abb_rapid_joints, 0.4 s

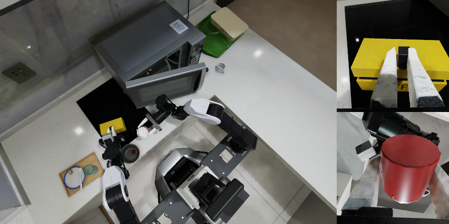R joints 26 141 -72 -48 62 147, 391 38 114, 0 99 -17, -97 -4 -25, 56. L joints -19 144 -53 -79 -3 -3, 523 161 79, 92 -36 -19, -36 -93 0, 14. Camera 164 69 926, 26 -23 -94, -66 -75 0
T_ROB_R: MoveAbsJ [26.5,141.2,-71.5,-47.9,61.6,147.0], vmax, fine, tool0;
T_ROB_R: g_MoveTo 56.3;
T_ROB_L: MoveAbsJ [-18.7,143.7,-53.3,-78.7,-3.2,-3.1], vmax, fine, tool0;
T_ROB_L: g_MoveTo 14.1;

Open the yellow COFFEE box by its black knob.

T_ROB_R: g_MoveTo 16.1;
T_ROB_L: MoveAbsJ [-18.4,138.1,-60.0,-58.0,-3.9,-2.7], vmax, fine, tool0;
T_ROB_L: g_MoveTo 10.5;
